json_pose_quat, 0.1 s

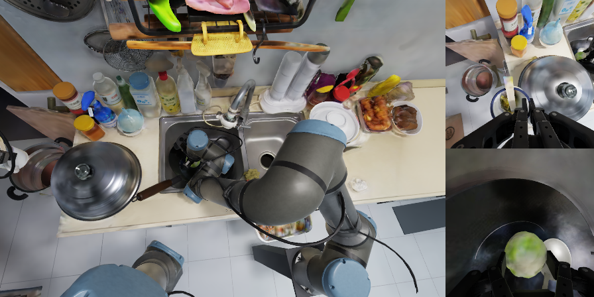R 536 88 -114, 14 9 -99, 70 -71 3, 68. L 452 560 317, 26 -9 -96, -32 -95 0, 7. Camera 183 69 863, 37 -13 -92, -15 -99 8
{"right": {"position": [0.536, 0.088, -0.114], "rotation": [0.018, -0.922, -0.377, -0.081], "gripper": 0.068}, "left": {"position": [0.452, 0.560, 0.317], "rotation": [0.023, 0.977, -0.158, 0.139], "gripper": 0.007}}

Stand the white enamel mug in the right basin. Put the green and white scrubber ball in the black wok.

{"right": {"position": [0.533, 0.088, -0.088], "rotation": [0.019, -0.922, -0.377, -0.083], "gripper": 0.088}, "left": {"gripper": 0.000}}
